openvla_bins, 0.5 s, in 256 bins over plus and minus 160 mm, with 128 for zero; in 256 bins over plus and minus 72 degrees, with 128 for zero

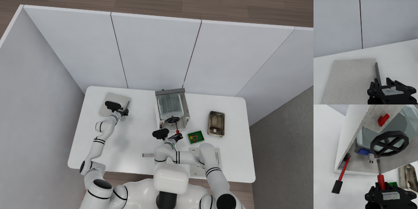R 133 192 1188, 36 -16 92, 87 -31 -39, 18. L -222 36 1292, 15 -24 96, 97 25 -8, 27. Camera 1269, 2 -41 -91

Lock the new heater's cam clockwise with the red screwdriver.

126 124 130 126 128 126 0 128 128 128 128 128 128 109
